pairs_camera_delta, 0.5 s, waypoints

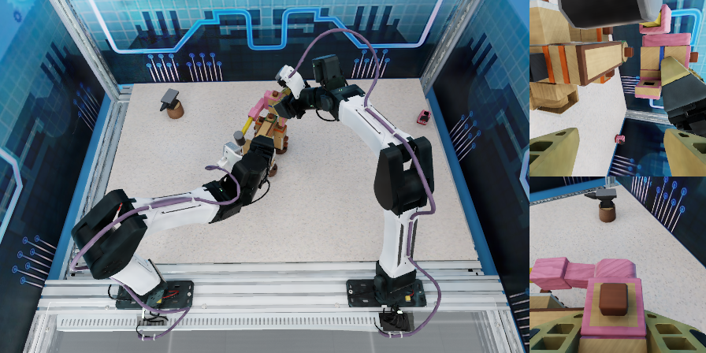R 39 -214 950, -75 -8 65, 45 -79 42, 31. L 2 -73 902, 30 -63 72, 14 -71 -69, 59. Camera 933, -2 -49 -87

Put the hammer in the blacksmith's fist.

R: position x=-6 y=+2 z=-7 rotation rx=-0.4 ry=-2.1 rz=-0.7 grip=-14 | L: position x=-4 y=-2 z=+2 rotation rx=+0.3 ry=-1.1 rz=-1.0 grip=+1
